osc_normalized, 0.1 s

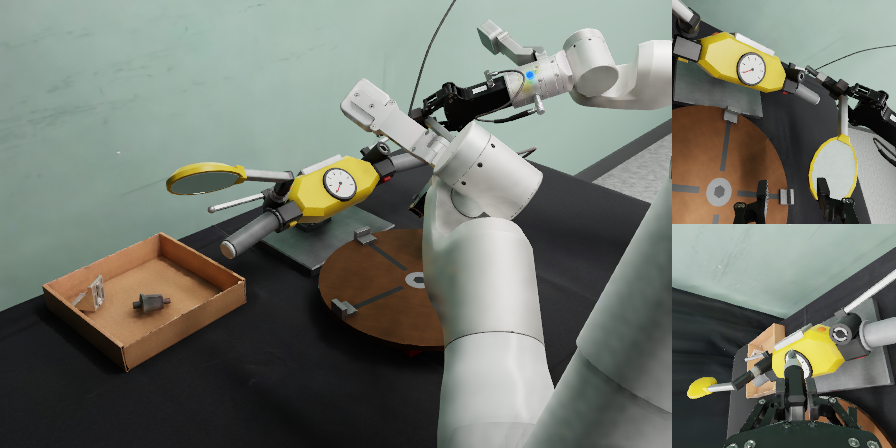R 572 -146 205, 70 61 -37, 3 -55 -84, 18. L 413 11 207, 69 -54 -47, -9 -72 69, 45. Camera -103 646 613, 64 -58 -50, -67 -74 0

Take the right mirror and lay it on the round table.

[-0.053, 0.061, -0.017, 0.000, 0.000, 0.000, 1.00, -0.010, -0.036, 0.003, 0.047, -0.020, -0.036, -0.28]
